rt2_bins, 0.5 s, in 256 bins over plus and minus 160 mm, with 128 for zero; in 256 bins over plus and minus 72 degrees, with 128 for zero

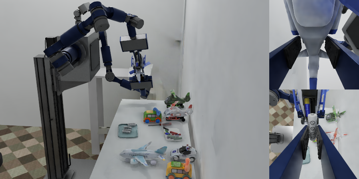R 353 5 415, 10 51 -85, 99 2 13, 13. L 354 86 313, -7 -59 80, -99 -2 -10, 45. Camera 524 -1775 868, -10 93 -34, 99 11 0

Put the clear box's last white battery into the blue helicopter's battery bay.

0 130 166 111 130 129 126 255 128 128 128 128 128 128 255
